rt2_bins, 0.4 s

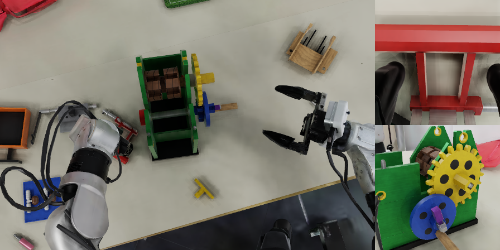R 298 -172 162, 55 83 11, 83 -55 -1, 81. L 358 132 19, 11 -10 -99, 75 66 1, 53. Camera 149 32 835, 24 -7 -97, -27 -96 0

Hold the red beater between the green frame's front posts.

0 128 128 128 128 128 128 0 128 128 128 128 128 128 92
